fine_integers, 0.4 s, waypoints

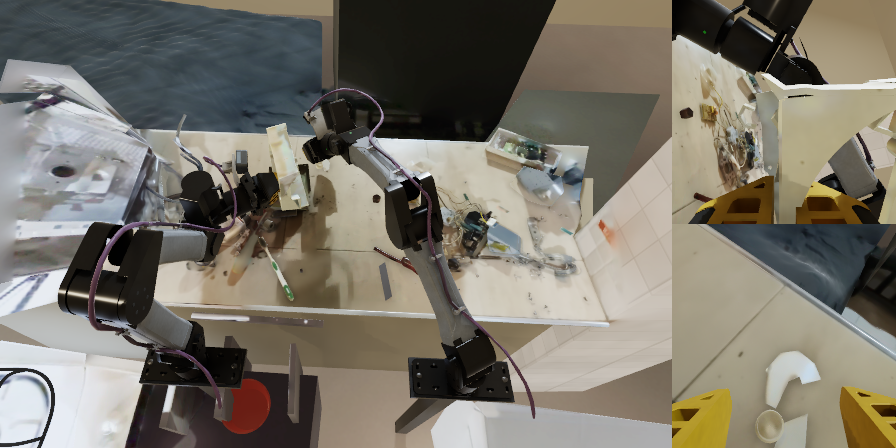R 597 57 71, 60 42 -68, 63 -78 7, 55. L 344 110 214, 55 -83 -1, -24 -17 96, 5. Camera -193 -21 877, 55 2 -84, 5 -100 1
59669,5651,7146,-25336,-9378,-11453,5456,34355,11045,21441,16041,2314,6879,517

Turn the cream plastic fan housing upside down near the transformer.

56649,6011,13146,-24372,-8259,-9885,5554,34378,11124,21383,16110,2366,6824,0
